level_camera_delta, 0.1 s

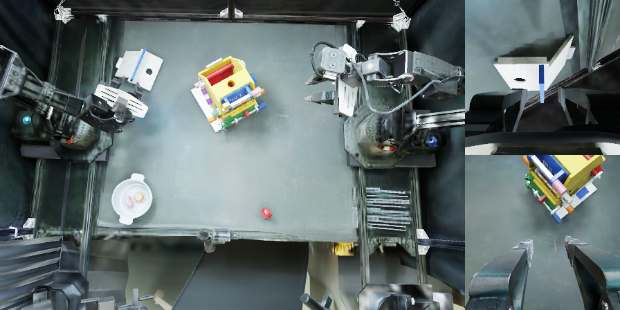R 189 739 296, -64 76 9, 13 -1 99, 30. L -314 982 422, -4 64 77, -85 -42 30, 34. Camera 1064, 1 98 19, 100 -1 0

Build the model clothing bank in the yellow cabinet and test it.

R498497500500500500501 L500500500500500500501
